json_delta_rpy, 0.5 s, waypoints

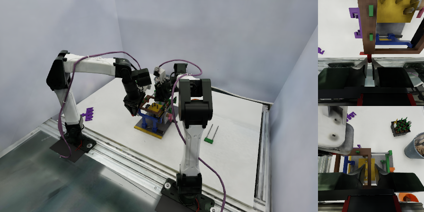R 350 17 156, 0 87 -49, 100 0 0, 30. L 204 70 139, 24 0 -97, -1 -100 0, 13. Camera -290 -340 692, 68 37 -63, 47 -88 -1

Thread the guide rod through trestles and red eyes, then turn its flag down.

{"right": {"position": {"x": -2.6, "y": -2.3, "z": -2.3}, "rotation": {"roll": -0.5, "pitch": 0.8, "yaw": -0.3}, "grip": 0.35}, "left": {"position": {"x": 2.6, "y": -0.8, "z": 0.5}, "rotation": {"roll": -0.3, "pitch": -0.5, "yaw": 0.1}, "grip": 0.00}}
